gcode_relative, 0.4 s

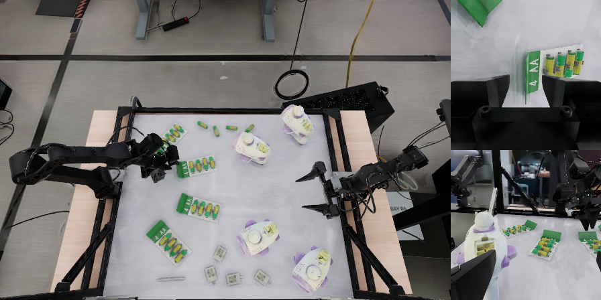R -51 -234 196, -14 98 -10, 99 15 1, 80. L 103 220 45, 15 -55 -82, 22 -79 57, 41. Camera -287 16 1031, 42 0 -91, 1 -100 1

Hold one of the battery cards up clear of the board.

T2 G91 G1 X0.6 Y-3.1 Z-4.4 A0.0 B0.0 C0.0 S40.4
